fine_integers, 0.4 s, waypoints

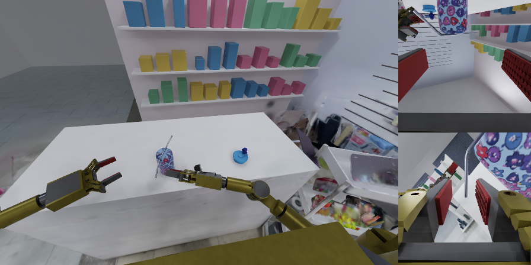R 381 42 1107, 34 94 0, 63 -22 -75, 28. L 417 243 1141, 47 -88 1, 88 47 0, 81. Base. Head -10 42. Camera 60 -10 1590, 75 -13 -65, -16 -99 2
38059,4185,110717,-16003,-3065,-8374,2842,41706,24349,114120,8384,13961,-8431,8093,0,0,0,-1734,7303

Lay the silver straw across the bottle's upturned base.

35625,-2028,113507,-16106,-3118,-8298,4838,41740,24366,114113,8285,13992,-8410,8300,0,-1,-3,-1720,7252
